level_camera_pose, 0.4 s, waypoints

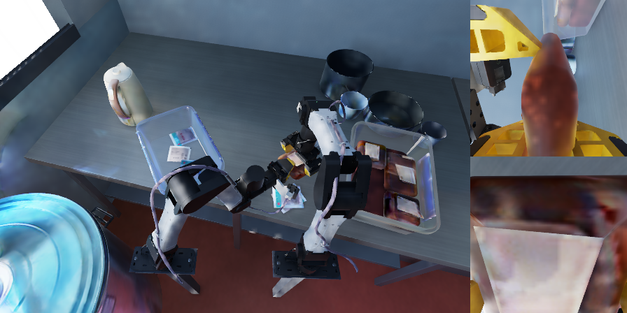R 209 752 485, -4 100 -3, 54 0 -84, 93. L 188 765 473, 84 4 54, -4 100 -2, 16. Camera 890, -1 83 56, 100 1 0
R552688371496600497554500416093 L547691368584504554496600498016

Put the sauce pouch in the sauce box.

R553691372495600499553501415094 L547691368584504554497600498011
